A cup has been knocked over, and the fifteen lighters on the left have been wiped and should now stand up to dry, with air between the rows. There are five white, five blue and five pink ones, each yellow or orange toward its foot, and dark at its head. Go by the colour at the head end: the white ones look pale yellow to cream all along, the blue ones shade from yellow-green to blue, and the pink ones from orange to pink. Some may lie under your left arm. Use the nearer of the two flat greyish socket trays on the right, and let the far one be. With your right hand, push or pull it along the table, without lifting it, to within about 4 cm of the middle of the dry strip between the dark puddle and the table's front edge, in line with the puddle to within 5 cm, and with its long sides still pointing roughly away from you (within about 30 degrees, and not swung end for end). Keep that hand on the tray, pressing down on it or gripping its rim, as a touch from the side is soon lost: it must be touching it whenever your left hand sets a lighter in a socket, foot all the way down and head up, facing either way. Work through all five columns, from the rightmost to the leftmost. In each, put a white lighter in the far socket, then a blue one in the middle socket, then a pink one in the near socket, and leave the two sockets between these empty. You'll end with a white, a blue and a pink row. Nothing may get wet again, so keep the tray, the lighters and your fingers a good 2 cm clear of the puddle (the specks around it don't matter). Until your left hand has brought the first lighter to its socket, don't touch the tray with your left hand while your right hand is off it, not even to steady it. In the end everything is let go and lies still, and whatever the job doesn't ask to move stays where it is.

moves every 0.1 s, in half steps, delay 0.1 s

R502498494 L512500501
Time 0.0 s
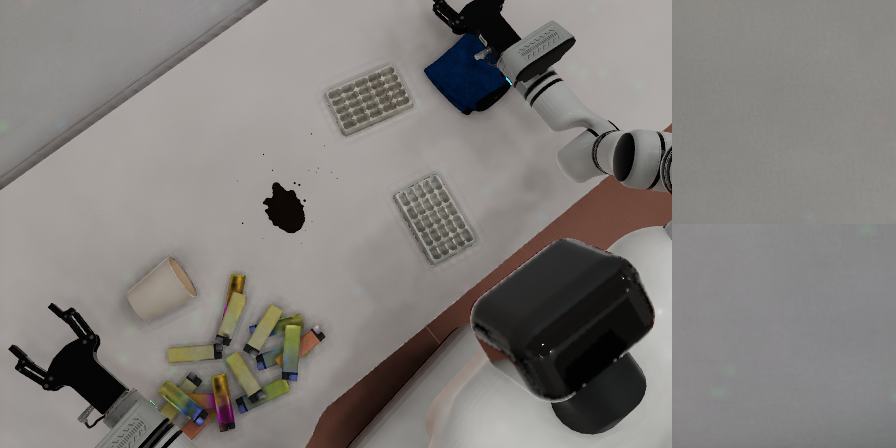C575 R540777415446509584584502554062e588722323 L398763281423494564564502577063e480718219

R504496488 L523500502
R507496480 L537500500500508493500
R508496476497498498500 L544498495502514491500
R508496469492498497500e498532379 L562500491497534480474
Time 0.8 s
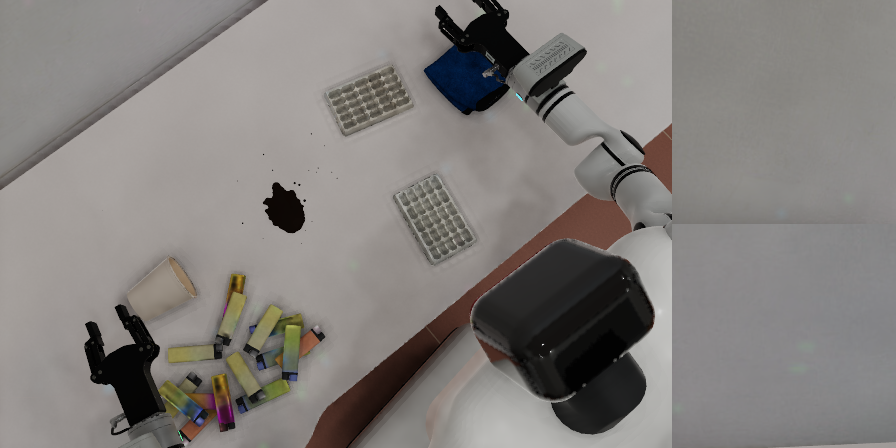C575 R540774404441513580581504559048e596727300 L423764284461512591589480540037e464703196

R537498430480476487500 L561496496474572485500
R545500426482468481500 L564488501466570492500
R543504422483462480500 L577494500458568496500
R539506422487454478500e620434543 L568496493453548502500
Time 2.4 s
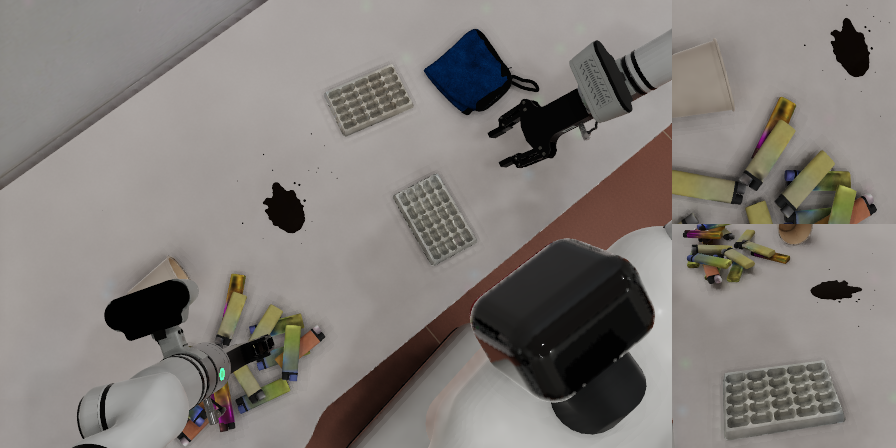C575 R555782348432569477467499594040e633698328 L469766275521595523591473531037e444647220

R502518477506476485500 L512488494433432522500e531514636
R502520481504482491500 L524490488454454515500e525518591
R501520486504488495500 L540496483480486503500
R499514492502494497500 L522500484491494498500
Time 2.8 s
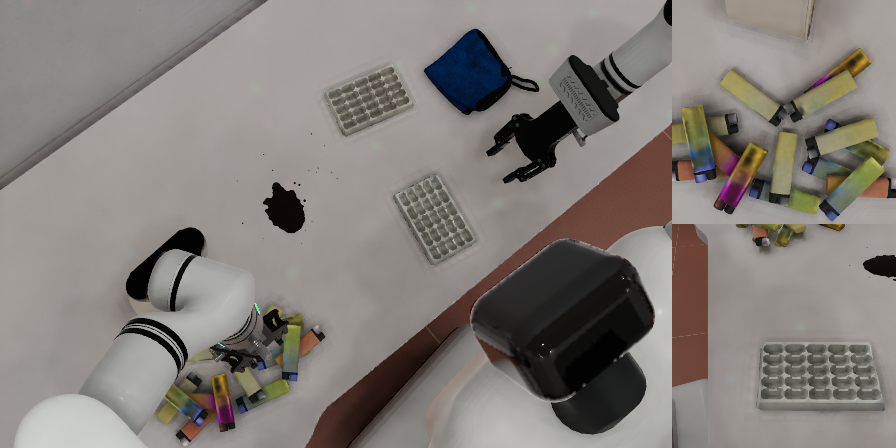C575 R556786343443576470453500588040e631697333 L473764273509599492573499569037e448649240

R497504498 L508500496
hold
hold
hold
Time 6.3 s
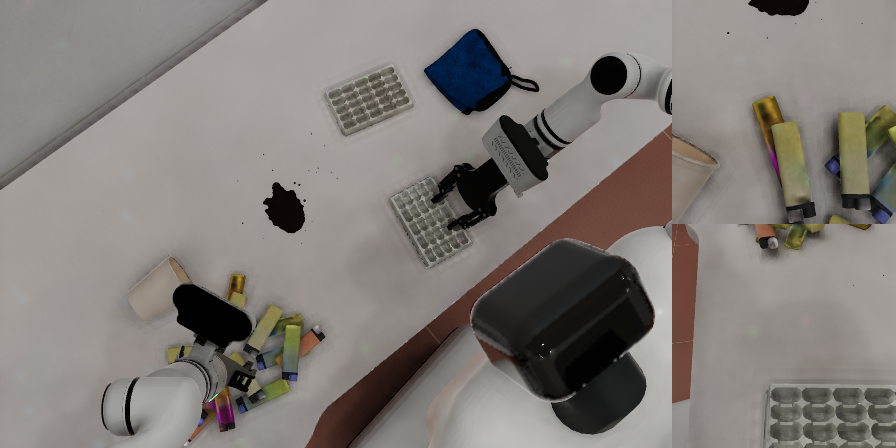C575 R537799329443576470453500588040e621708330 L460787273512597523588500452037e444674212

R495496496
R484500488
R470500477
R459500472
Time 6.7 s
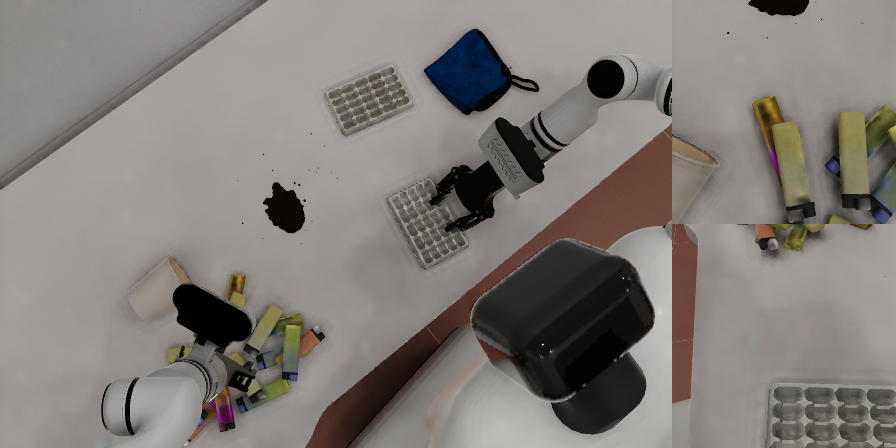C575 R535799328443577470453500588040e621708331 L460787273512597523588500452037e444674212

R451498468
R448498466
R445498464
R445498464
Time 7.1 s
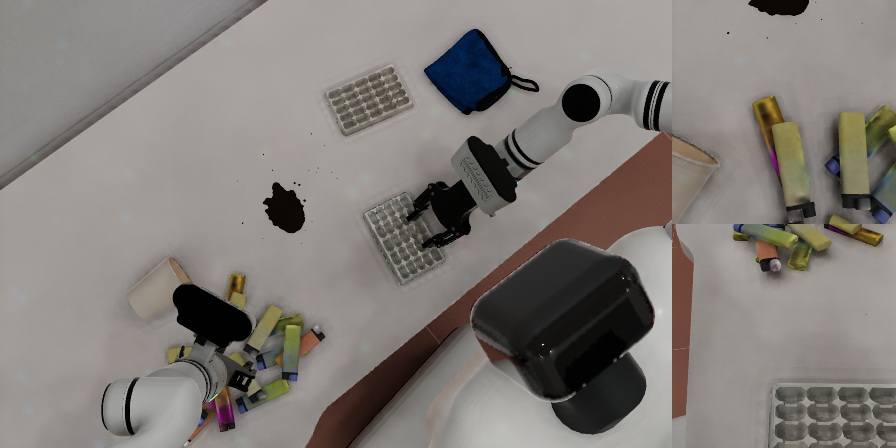C575 R526799321443577470453500588040e617710331 L460787273512597523588500452037e444674212

R448496463
R448496463
R448498466
R448498466
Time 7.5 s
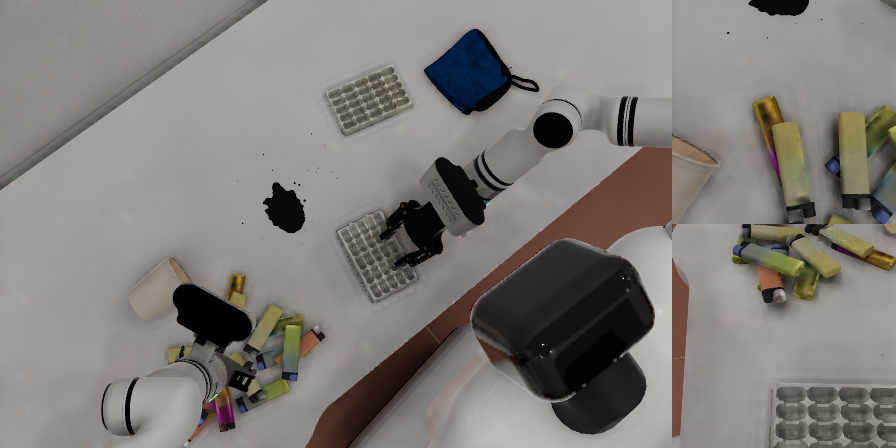C575 R515799314443577470453500588040e610714331 L460787273512597523588500452037e444674212

R459500472
R468500476
R484504488500496500486
R494506495500490500486
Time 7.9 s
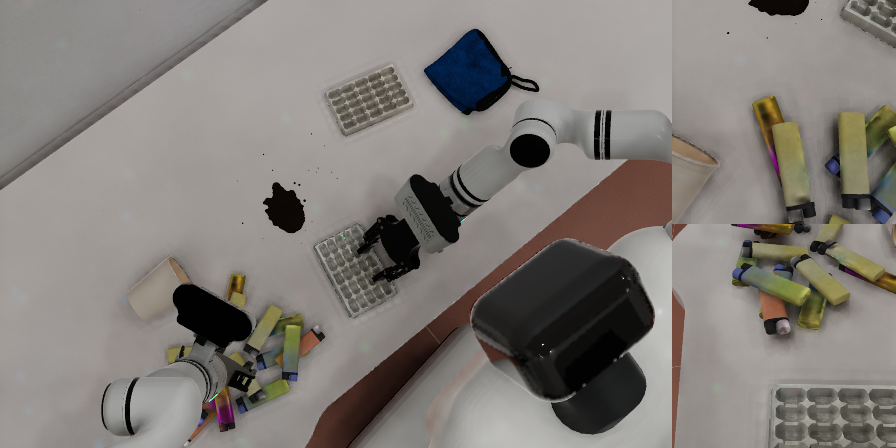C575 R508799309443577470452499588038e604716330 L460787273512597523588500452037e444674212

R501506498498478499491
R504504498500468497500
R506504502500460497500
R506504502500454497500
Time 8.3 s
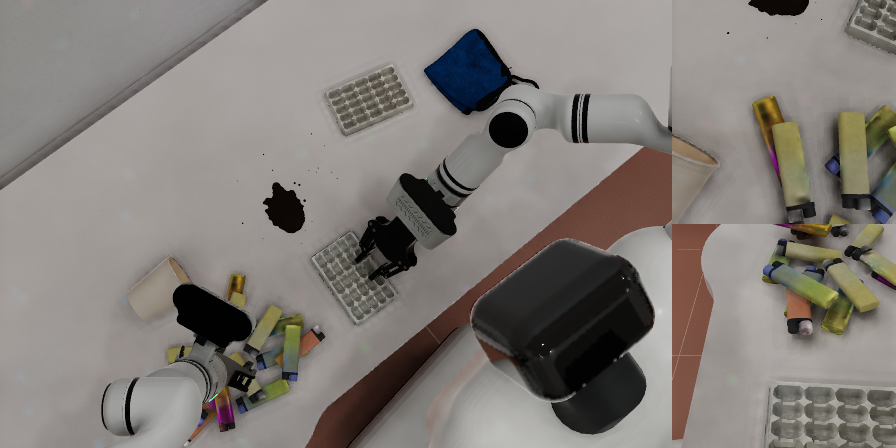C575 R507799308448576461440499580026e598715334 L460787273512597523588500452037e444674212

R504504501500458497500
R504504501500462497500
R504506501501476496500
R503506500502486497500
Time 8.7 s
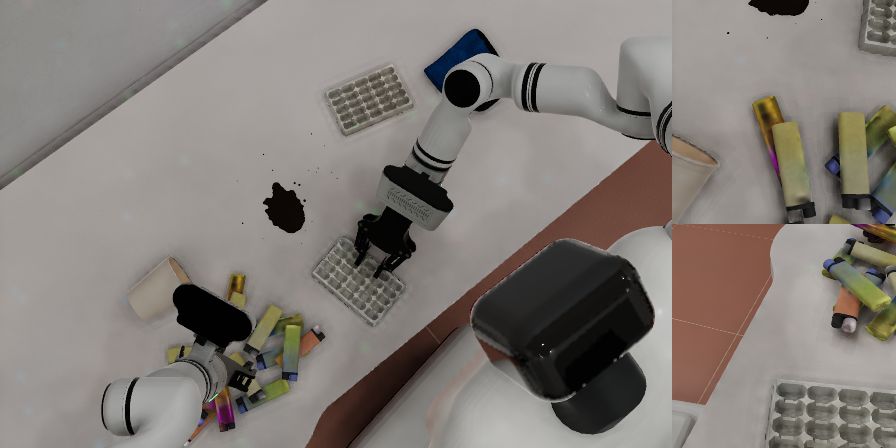C575 R508799308464576446417499555026e582712339 L460787273512597523588500452037e444674212

R504506501501492498500
R506506502
R506506502
R506506502
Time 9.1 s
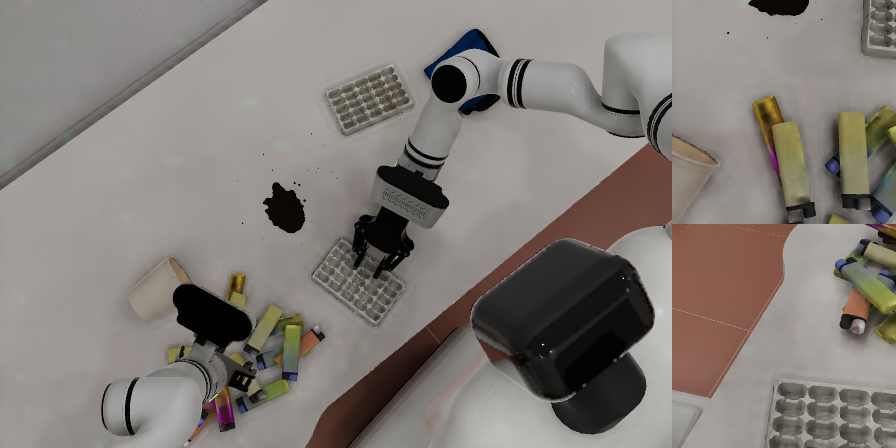C575 R507799308466576444414500551026e578711339 L460787273512597523588500452037e444674212

R506506502
R506506502
R506506502
R506506502
R506506502
R506506502
R506506502
R506506502
R506506502
R503504502 L512510511510500493500
R500502500 L524518525522500487500
L526522519529498482500
L522522517530498480500
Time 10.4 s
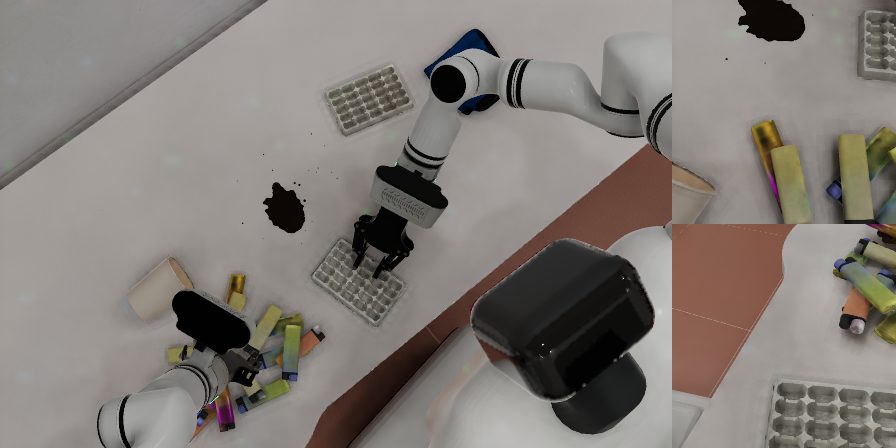C575 R507799308467576444414500552026e578711339 L463788277518592534586502449037e446679208

L521528508526492479500
L527530508522494481500
L527534508510496487500
L524534511502496491500
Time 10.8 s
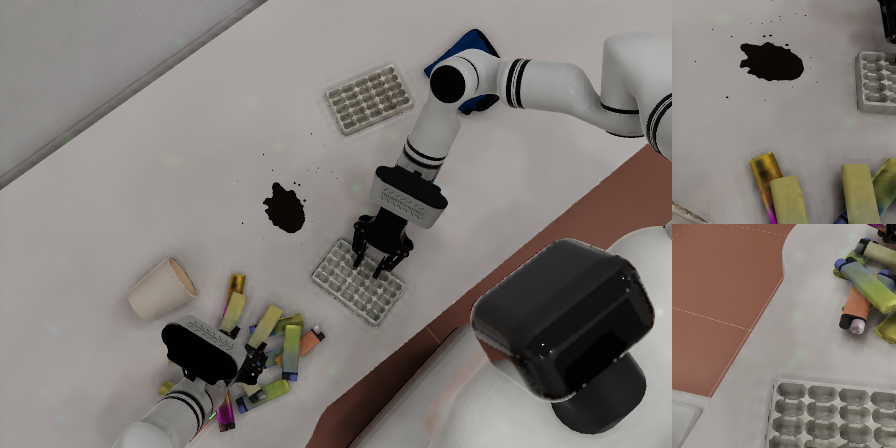C575 R507799307467576445414500551026e578711339 L465794280527582550587502451037e453691199

L516524512
L510518510
L506508505500500500463
L505500504500500500463
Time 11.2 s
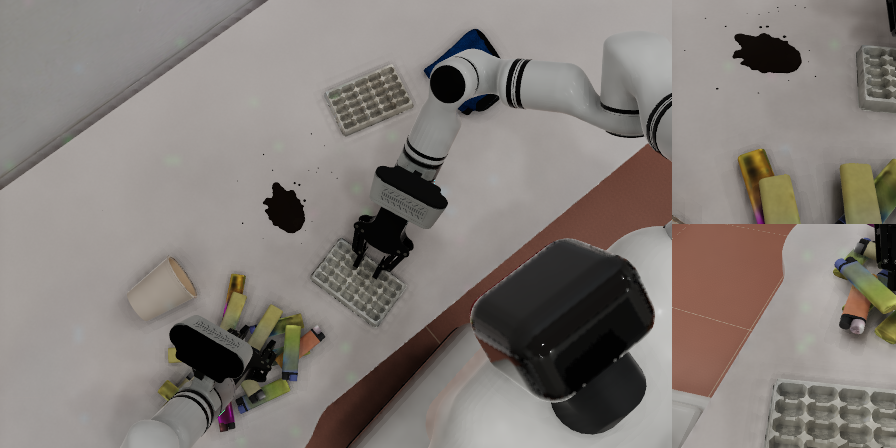C575 R507799307467576445414500551026e578711339 L467798282528581551588500452030e456697200

L502500501500502500478
L500500500500502500479
L500500500500500500479
L500500500500500500479
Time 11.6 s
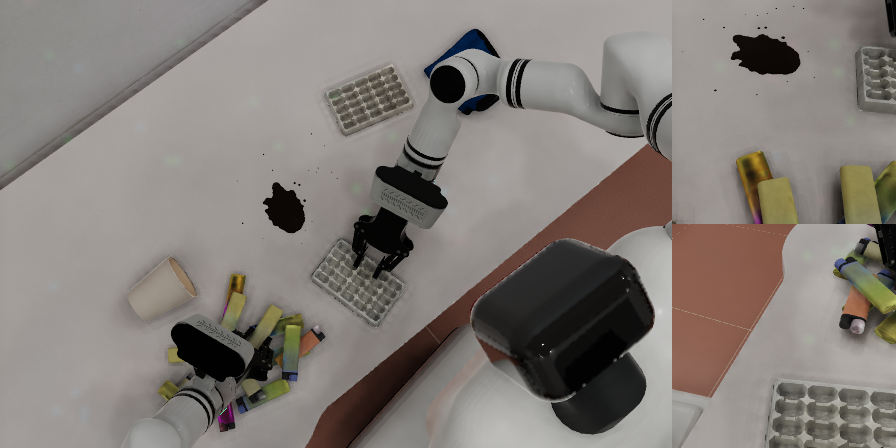C575 R507799307467576445414500551026e578711339 L468799282528581551587500451022e456696201

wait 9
L503478502
L505458504
L506446512497486490490
L512444517492470481490
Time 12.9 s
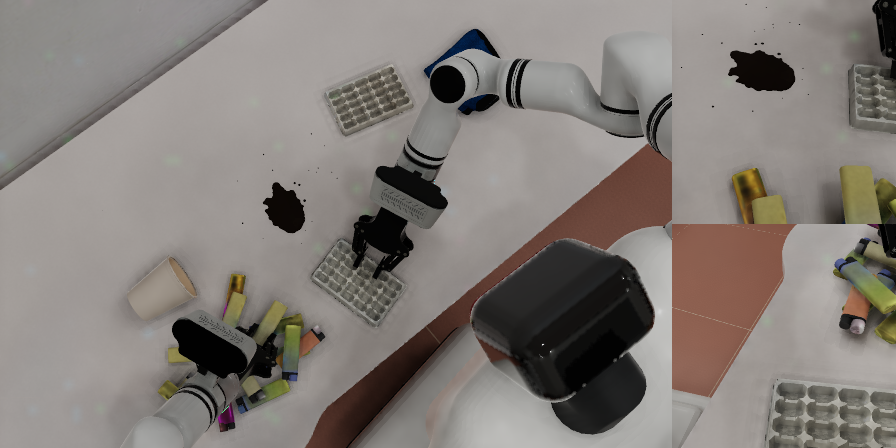C575 R507799307467576445414500551026e578711339 L470793283529581551589497454022e454693200

L516452522488456469490
L513462522486446462490
L516474519485442456490
L519476522485442454490
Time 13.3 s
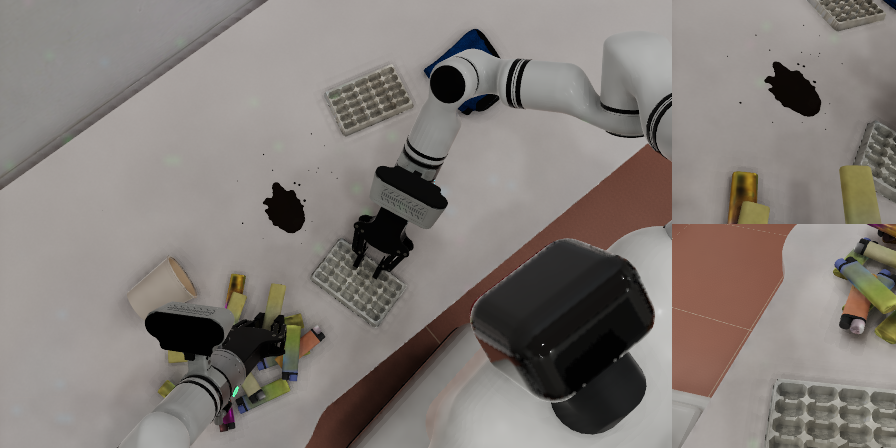C575 R507799307467576445414500551026e578711339 L474784287531578554595469490022e451687200

L519482522482440451490e486480515
L520482523482442451490e486480519
L514480528482442451490
L519484524482444451490
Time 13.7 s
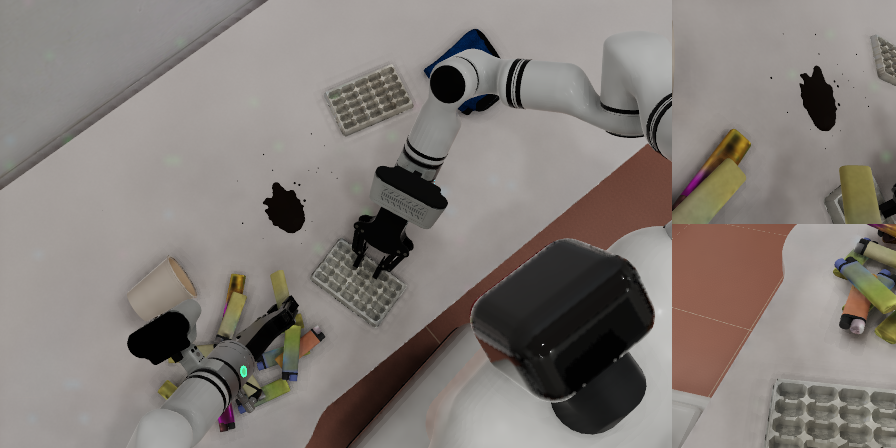C575 R507799307467576445414500551026e578711339 L478780292534574558571439536022e449685202

L525488524480444450490
L527488528481444448490
L526490529480446447490
L528494526479448444490
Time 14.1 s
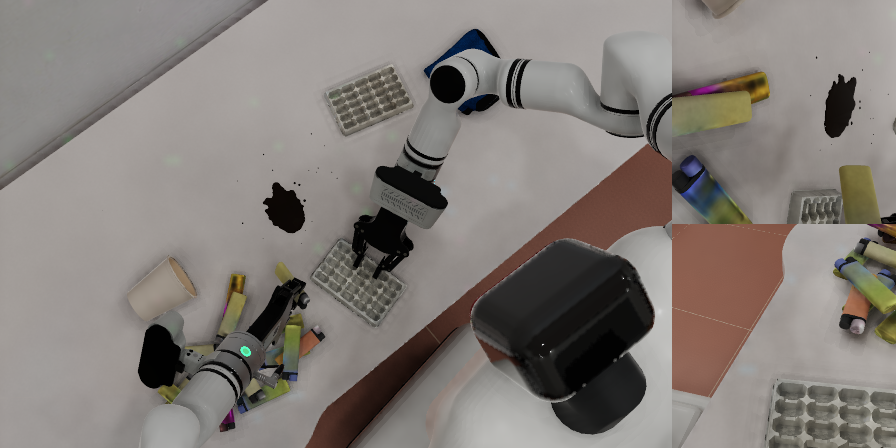C575 R507799307467576445414500551026e578711339 L483778297536569562521429567022e448685205

L526496529479448444490
L526500525478448443490
L525500526476450445490
L525502526475450444490
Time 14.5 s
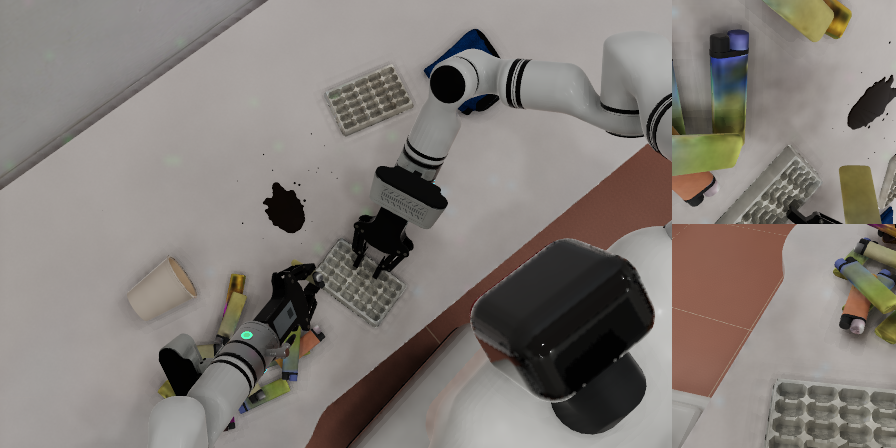C575 R507799307467576445414500551026e578711339 L488778302539564566463445575022e449688208

L526504529478452443490
L525508526478454443490
L528512526480462450490
L530514527483470460490
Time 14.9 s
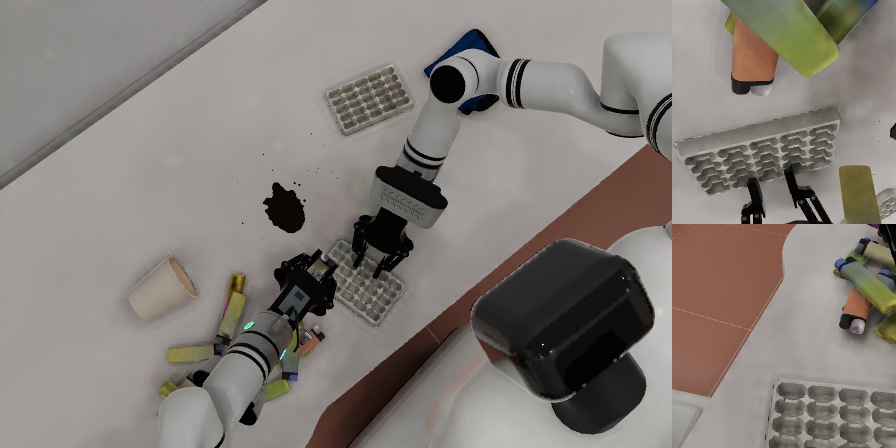C575 R507799307467576445414500551026e578711339 L492779307541560569423482561022e451692212

L528520529489482474490
L524526528495490486490
L517516518499496494490
L512502507
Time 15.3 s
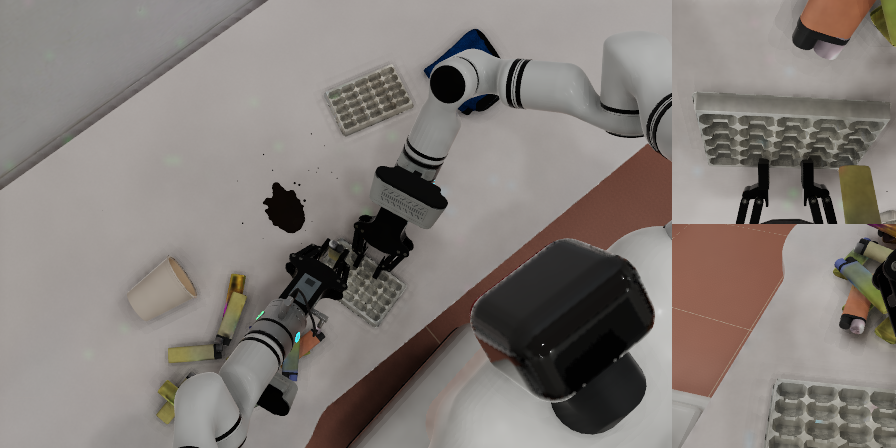C575 R507799307467576445414500551026e578711339 L496784312541558570414499551022e454697216

hold
hold
hold
R502504501 L502502504500506500490
R503506502 L506506509499512502490
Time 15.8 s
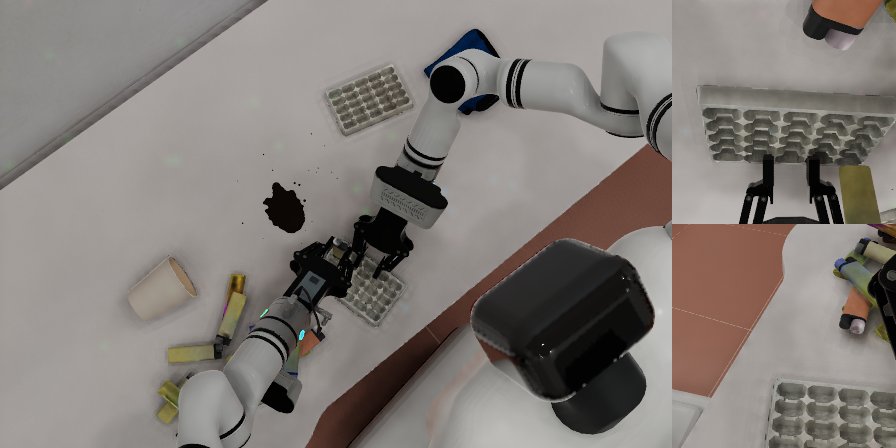C575 R507799307467576445414500551026e578711339 L497784313542558570414500552022e455697217

R503504502 L509504512499516502490
R505504504 L512502511499516502490
R505504504 L507504510500510503490
R503504502 L507506508
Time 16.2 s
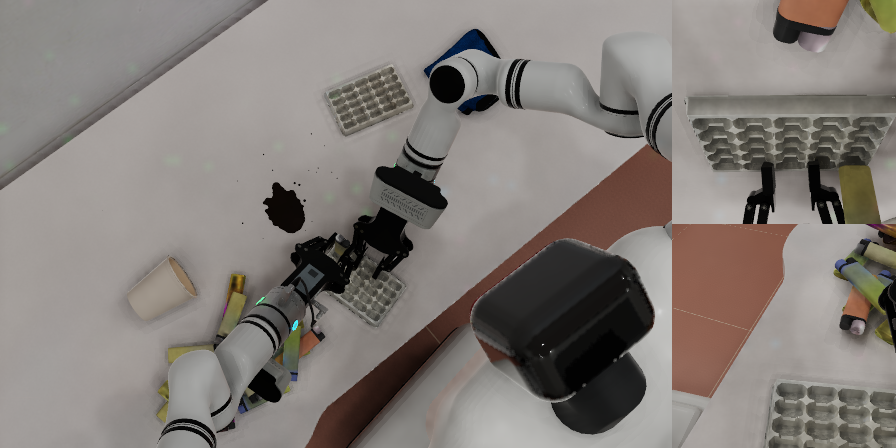C575 R507799307467576444414500551026e578711339 L498785315548559565420499560022e454696224

R503504502 L505508504
R505504504 L503506502
R505504504 L503504502e509514492
R505504504 L503504500e510516490
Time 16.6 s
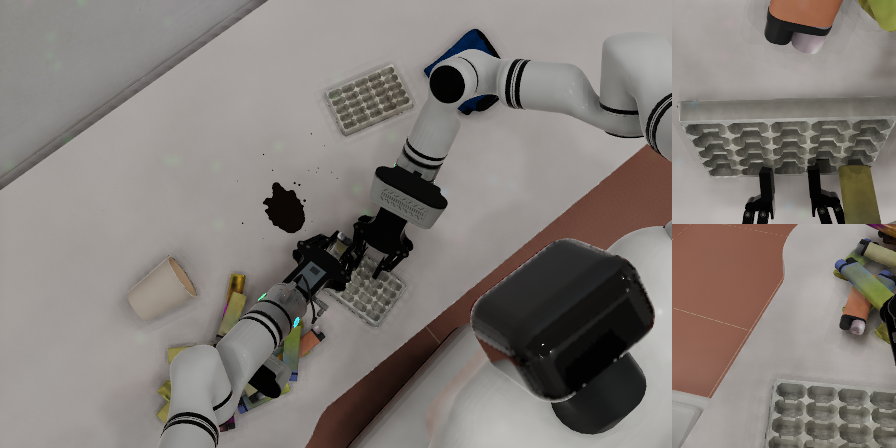C575 R507799307467576444414500551026e578711339 L499786316548559565420499560022e455697225

R503504502 L504510495
R503504502 L503508500
R505504504 L502510501
R505504504 L502508501
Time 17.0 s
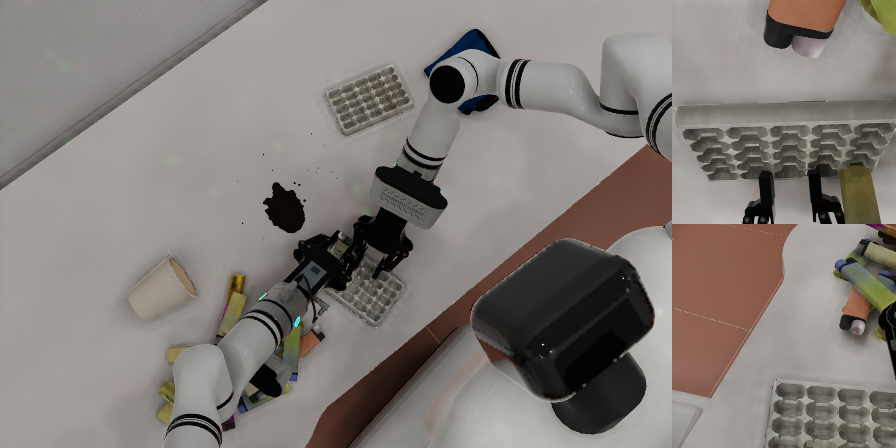C575 R507799307467576444414500551026e578711339 L499788316548559565420498561022e457699224

R505504504 L502508501
R503504502 L502508501
R503502502 L502504501
R502500501 L502500501
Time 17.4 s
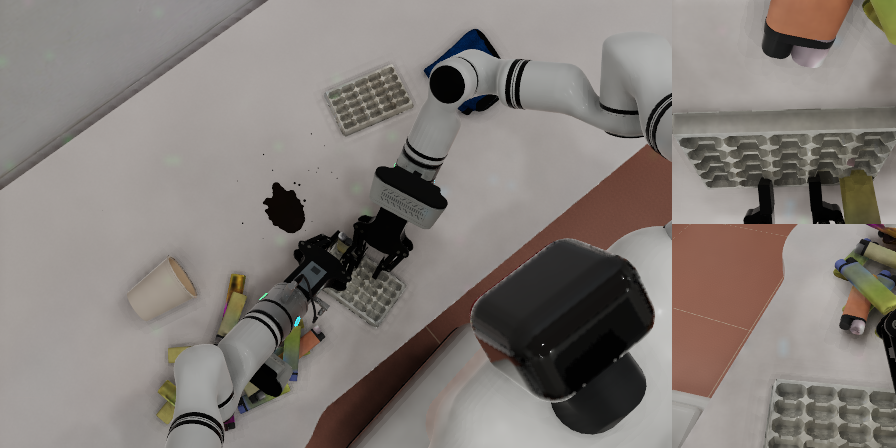C575 R507799307467576444414500551026e578711339 L499789316548559565420499561022e458701225

hold
Le505506494
Le505506494
hold
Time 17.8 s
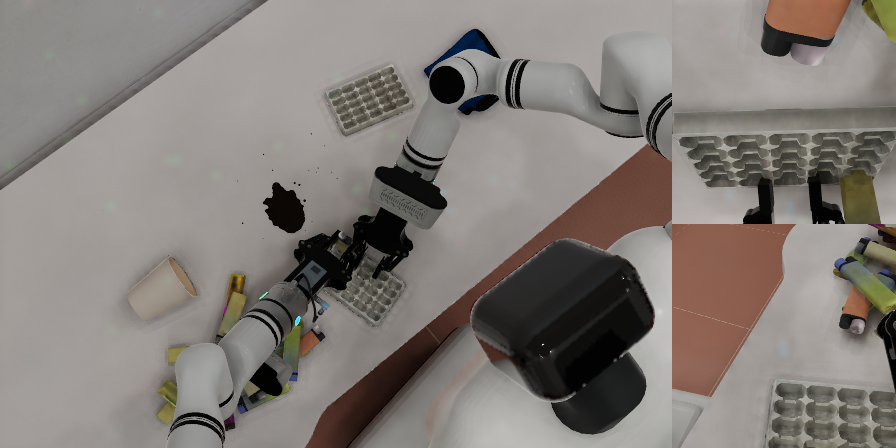C575 R507799307467576445414500551026e578711339 L499789316548559565420499560022e458701225

hold
hold
hold
R502502501 L500500500498500499514
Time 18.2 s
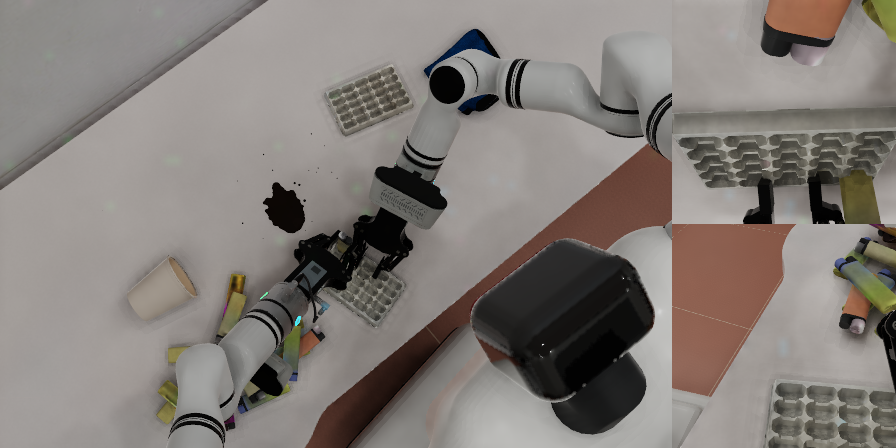C575 R507799308467577445414500551026e578711339 L499789316548559565420498561022e458701224

R503504502 L500500500500500497510
R503504502 L501500498500500500507
R503504502 L498498499
R503504502 L487482480
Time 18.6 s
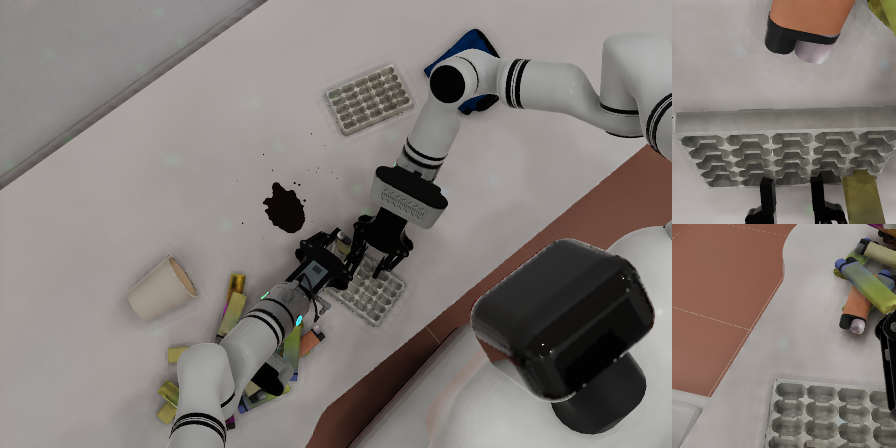C575 R507799308467576444414500551026e578711339 L500789316549559565420499561031e458701223

R503504502 L470468463
R503504502 L460464443508508519500
R503504502 L454468431517518538500
R503504502 L457478430520526553500
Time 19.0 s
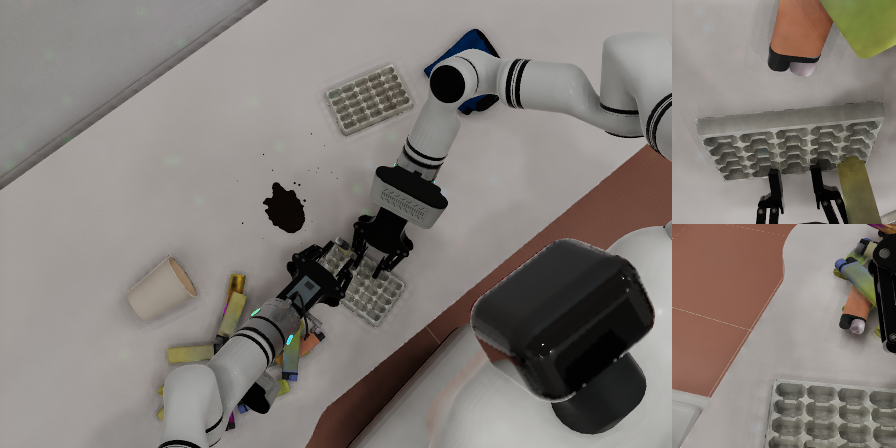C575 R507799308467576444414500551026e578711339 L497783310548559565423493563031e454696217

R503504502 L461486438523530562500
R502502501 L468490446521534566500
R500500500 L472492451518536566500
L472490454516538565500
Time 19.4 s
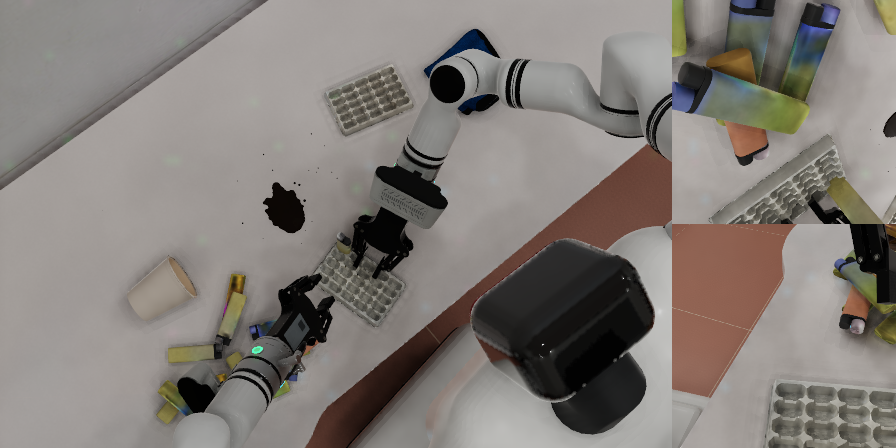C575 R507799308467576445414500551026e578711339 L490779296535568565458449575031e450687204

L473492452512540564500
L472492454509544564506
L469488462509546564506e488458503
L472492461504548561500
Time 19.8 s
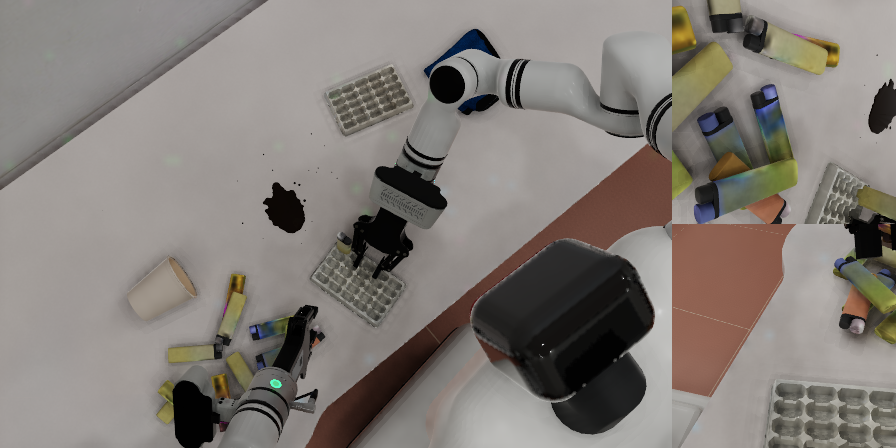C575 R507799307467576445414500551026e578711339 L486779285521575562513435575034e446677204

L478500446495544556500
L481504446490546553500
L481506448488548549500
L482506454484554545500
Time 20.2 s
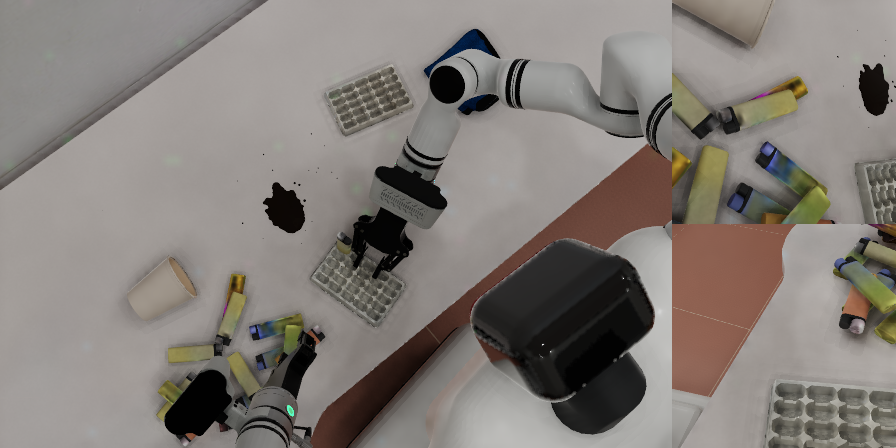C575 R507799307467576445414500551026e578711339 L482779275509583555566454559036e445673202

L485506456480556543500
L488506463481556536500
L490508467479556532500
L490508473479548524500
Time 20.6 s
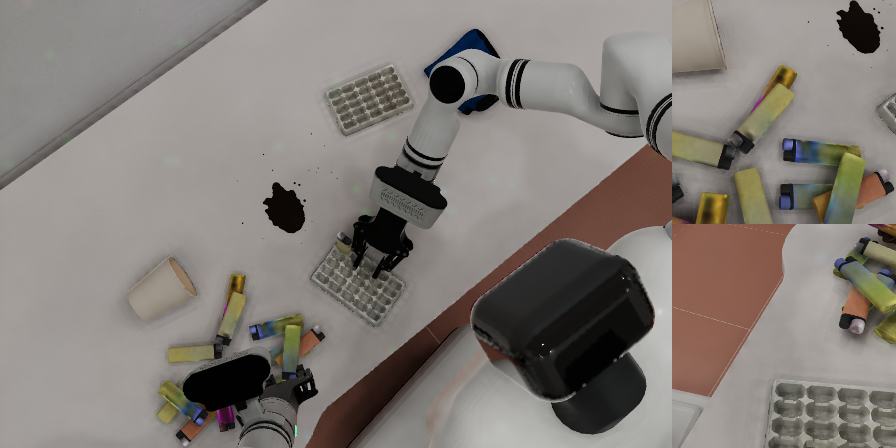C575 R507799307467576445414500551026e578711339 L478781266503592540596486525036e444670206

L497510478481542516500
L498514483486530509500
L497518488490522507500
L500510493495512504500
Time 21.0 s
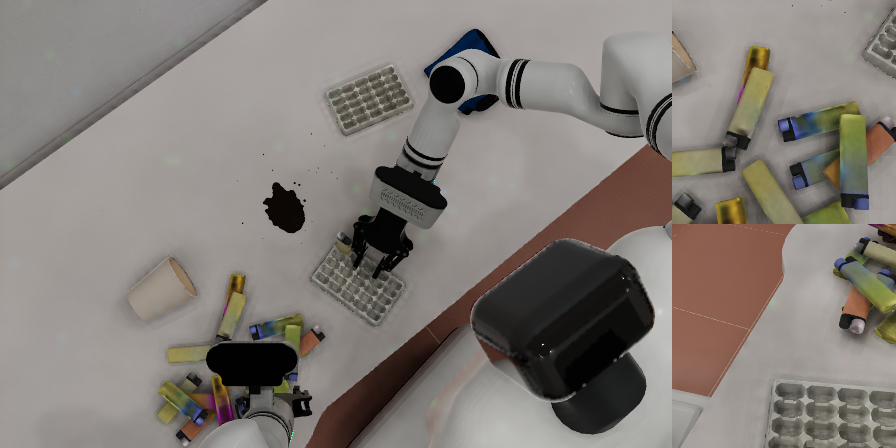C575 R507799307467576445414500551026e578711339 L477784261501596527600499498036e443669212

hold
hold
hold
L507506518510500500500
L509514534521500498500
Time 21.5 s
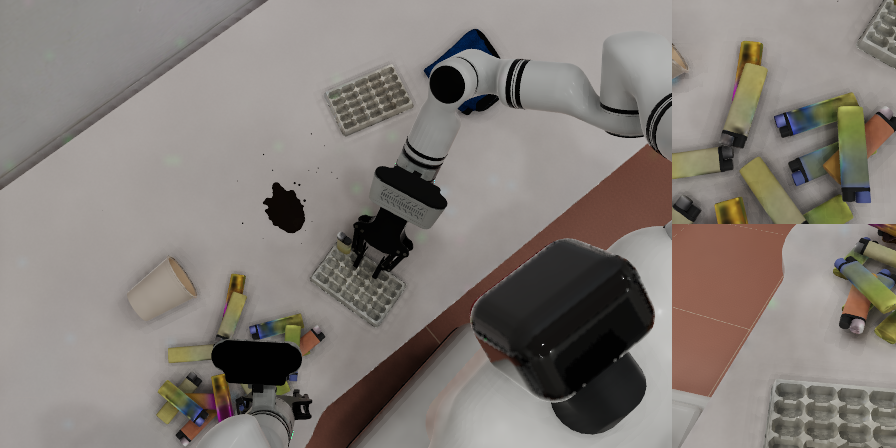C575 R507799307467576445414500551026e578711339 L477784262501596528600501495036e444671211

L513520530530498497500e533564402
L511520526534498495500e551570378
L514528508529496494500
L511528508528496496500
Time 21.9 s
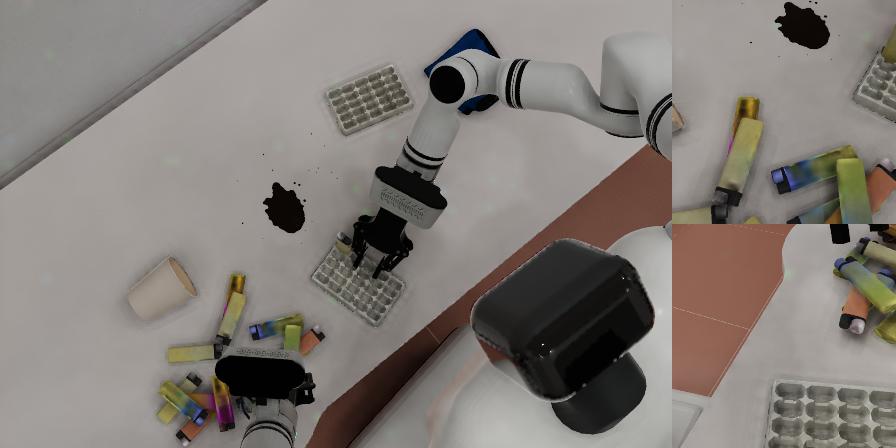C575 R507799307467576445414500551026e578711339 L478787270502587549600501494036e450682196

L516532512518500496500
L513536512
L508524519
L505518514
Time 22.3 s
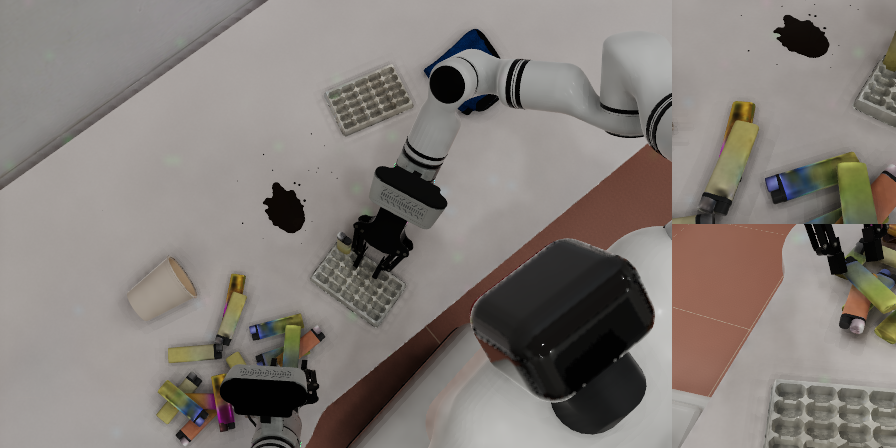C575 R507799307467576445414500551026e578711339 L479794272503582557600500495036e458691187

L502510507500500500464e512516497
L502502504500500500464e510510493
L506502499500496497478
L504502498501498498479
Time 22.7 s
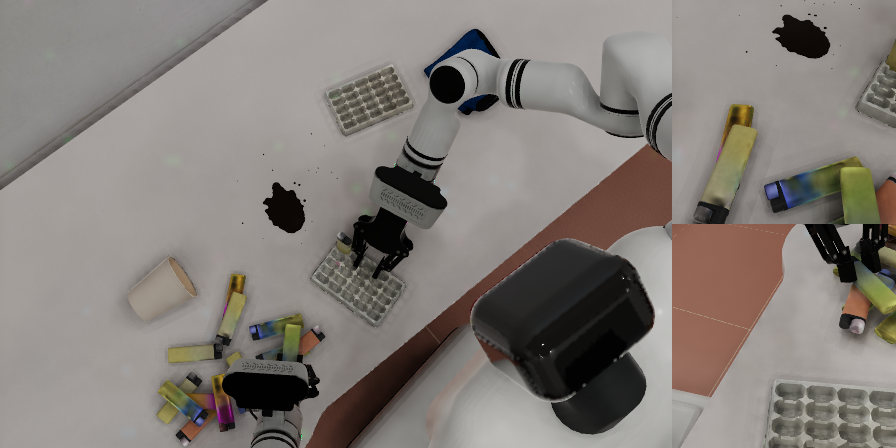C575 R507799307467576445414500551026e578711339 L479796274503582558600501494022e460693187

L502502497500500500479
L501500498500500500479
hold
L502480501
R502502501 L503460502
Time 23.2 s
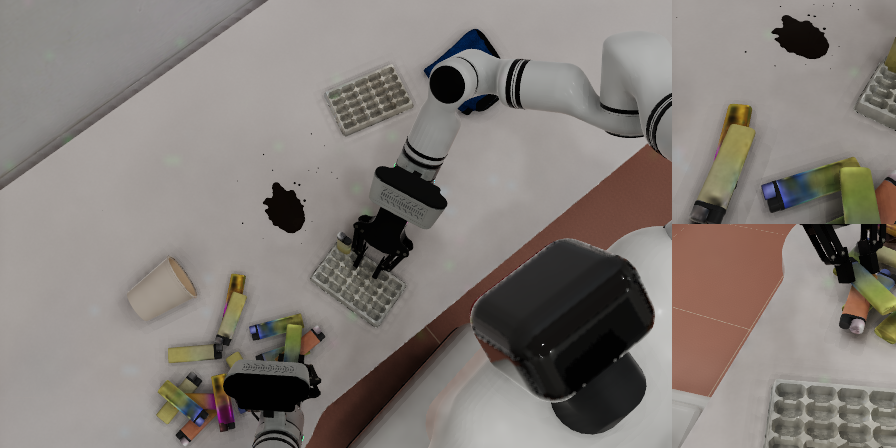C575 R507799307467576445414500551026e578711339 L480795274503582558600500495022e460693187

L509446514501488486490
L513442522501474476490
L514452528502462461490
L519466524501452448490
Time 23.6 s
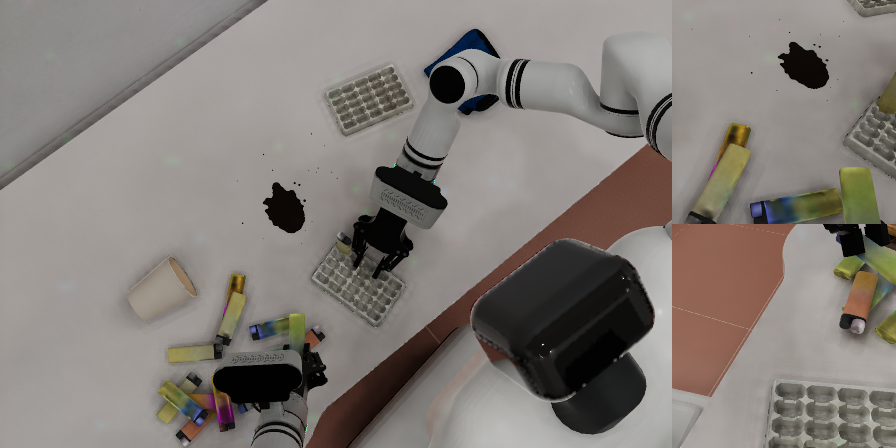C575 R507799307467576445414500551026e578711339 L483785277507581559599485509022e457689187

L514476525498448446490
L519480524496448442490
L517482528496448442490
L517482530494448441490e502508504
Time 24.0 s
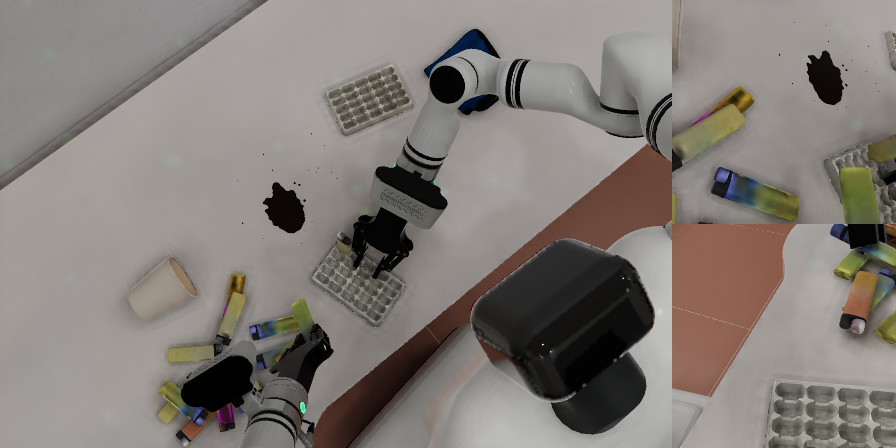C575 R507799308467576445414500551026e578711339 L487780282517577561573449545022e456688188

L520486530492448441490
L524486531490448437490
L526490532488452439490e484500531
L520490537487452440490
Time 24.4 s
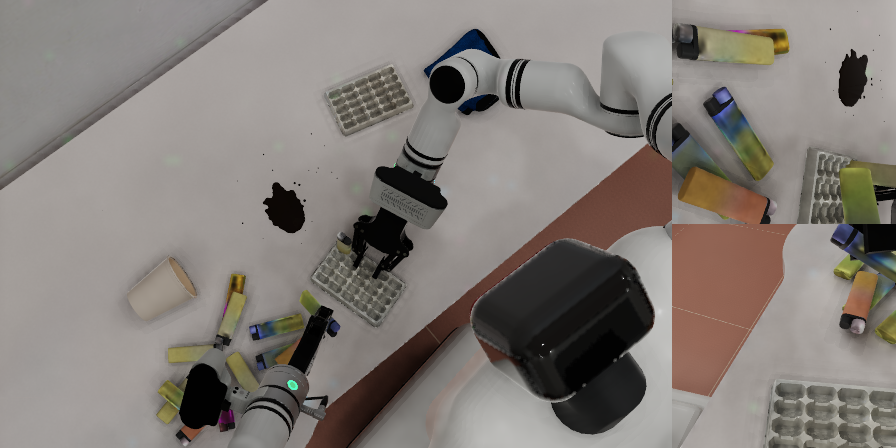C575 R507799308467576445414500551026e578711339 L492778287527573563522432570022e455689191

L522492537486454439490
L522494537483454440490
L510494543482454441490e522538504
L518496539481456438490
